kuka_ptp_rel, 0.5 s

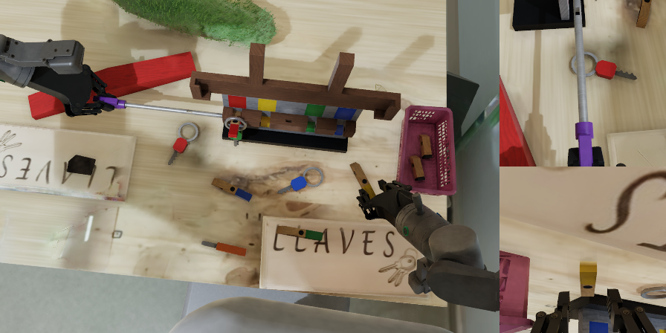R joints 80 55 -128 -124 -89 -9 41, 346 -135 38, 50 27 -82, -55 83 -6, 32. L joints -67 68 91 -62 -45 -18 -75, 410 353 92, 4 -71 -71, -100 -6 0, 10. Camera 130 53 841, 27 5 -96, 17 -99 0

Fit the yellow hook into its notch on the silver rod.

R: PTP_REL {A1 -4.07, A2 -1.25, A3 1.62, A4 1.99, A5 -2.26, A6 0.62, A7 1.15}
R: GRIP(30.8)
L: GRIP(0.0)
